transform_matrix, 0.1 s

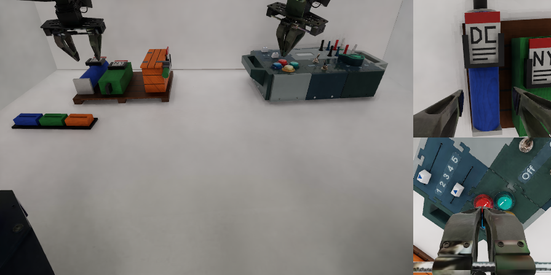R 562 -183 115, 20 3 -98, -75 -64 -17, 0. L 585 373 99, 21 -2 -98, 1 -100 2, 52. Camera -111 29 324, 80 1 -60, 0 -100 -1
right matrix: 0.634 -0.748 0.198 0.562 -0.767 -0.641 0.034 -0.183 0.102 -0.173 -0.980 0.115; gripper: 0.000
left matrix: 0.978 0.011 0.206 0.585 0.015 -1.000 -0.018 0.373 0.206 0.021 -0.978 0.099; gripper: 0.052

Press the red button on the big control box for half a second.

left matrix: 0.979 0.017 0.204 0.585 0.020 -1.000 -0.014 0.375 0.204 0.018 -0.979 0.100; gripper: 0.053
